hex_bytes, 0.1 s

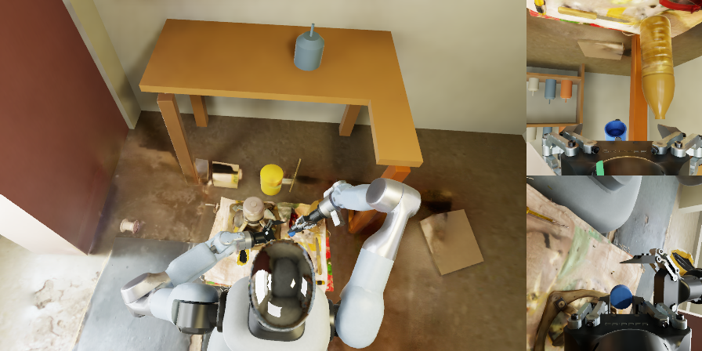R 142 1277 527, -66 72 -21, -69 -69 -21, 30. L 133 1288 527, 93 25 27, -27 0 96, 103. Camera 1568, 1 84 54, 100 -1 0

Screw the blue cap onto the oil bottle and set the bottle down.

7D37E17878558187AAFFF86A80682C7F88017F8000
